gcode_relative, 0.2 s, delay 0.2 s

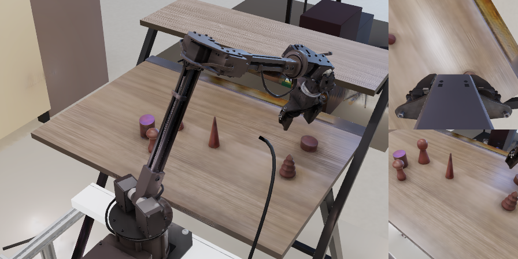R 393 -104 78, 18 27 -95, 85 -53 1, 49. Camera -452 -395 680, 68 44 -59, 54 -84 0

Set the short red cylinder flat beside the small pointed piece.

G91 G1 X7.3 Y-8.1 Z-5.5 A-3.3 B2.4 C-0.1 S49.9
